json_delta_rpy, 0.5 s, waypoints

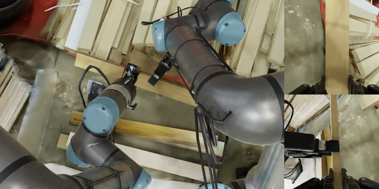R 402 -151 143, -33 67 -66, 57 -42 -71, 17. L 423 -98 137, 57 -42 -71, 57 -43 70, 43. Camera -106 28 1263, 39 -11 -92, -27 -96 0

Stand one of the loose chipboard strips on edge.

{"right": {"position": {"x": -1.4, "y": 2.5, "z": -2.0}, "rotation": {"roll": -0.6, "pitch": -0.7, "yaw": 0.2}, "grip": 0.00}, "left": {"position": {"x": -9.1, "y": 4.6, "z": 10.0}, "rotation": {"roll": -0.2, "pitch": -0.2, "yaw": 0.0}, "grip": 0.69}}
